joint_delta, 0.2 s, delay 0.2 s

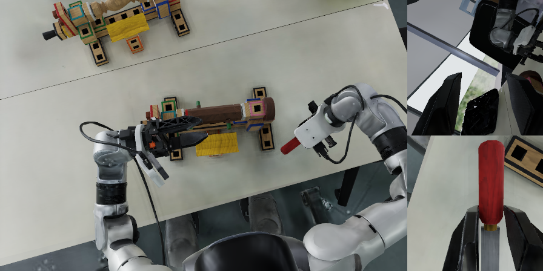R joints -54 -83 61 13 23 -25 78, 221 -219 56, -16 41 -90, 92 39 1, 20. L joints -39 31 -11 12 -23 -53 -68, 255 15 235, -4 -98 18, -44 -14 -89, 42. Camera 146 32 834, 16 -4 -99, -22 -98 0

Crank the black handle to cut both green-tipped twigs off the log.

R434422541322553517482480 L527527532503528489514499
